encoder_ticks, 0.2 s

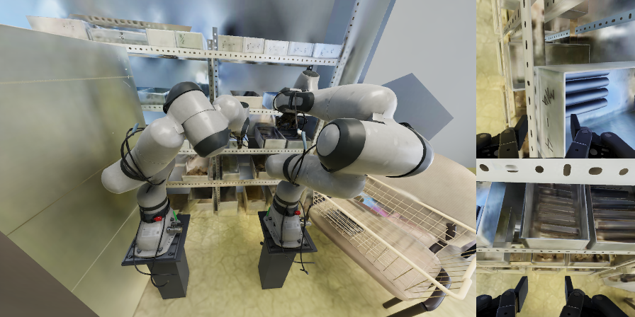R joints -1 -65 -10 -162 -7 128 -7, 356 -366 222, 52 0 -86, 2 -100 2, 49. L joints 51 -47 -94 -125 -47 145 -108, 468 -114 59, 49 -3 -87, 87 0 49, 56. Camera -525 4 516, 86 -10 -50, -9 -99 5
2033,1311,1936,208,1972,3506,1967,49,2634,1515,978,622,1518,3695,818,56

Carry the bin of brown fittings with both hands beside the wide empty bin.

2033,1311,1936,208,1972,3506,1967,22,2628,1511,986,616,1518,3702,816,56
